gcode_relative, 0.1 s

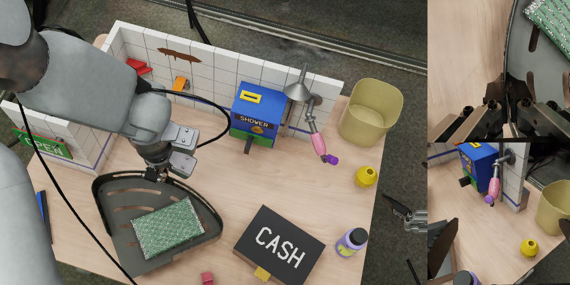R 454 -143 252, 50 71 -50, 82 -57 0, 100. L 379 295 69, -1 0 -100, -100 -2 1, 2. Camera 83 78 994, 41 14 -90, 32 -95 0

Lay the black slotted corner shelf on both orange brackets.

T2 G91 G1 X-7.2 Y-9.7 Z9.4 A-0.2 B0.1 C-2.5 S0.0
